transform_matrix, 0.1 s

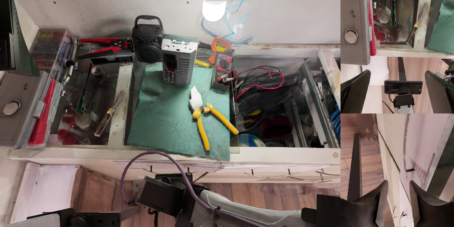R 118 -38 -47, 31 17 -94, 95 0 31, 35. L 277 276 307, 46 0 -89, 2 -100 1, 87. Camera 77 -7 568, 41 1 -91, 1 -100 0
right matrix: -0.052 0.951 0.305 0.118 0.985 -0.002 0.174 -0.038 0.167 0.310 -0.936 -0.047; gripper: 0.035
left matrix: 0.885 0.022 0.464 0.277 0.024 -1.000 0.000 0.276 0.464 0.011 -0.886 0.307; gripper: 0.087

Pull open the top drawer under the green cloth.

right matrix: -0.055 0.945 0.322 0.123 0.987 0.004 0.158 -0.041 0.148 0.327 -0.933 -0.057; gripper: 0.034
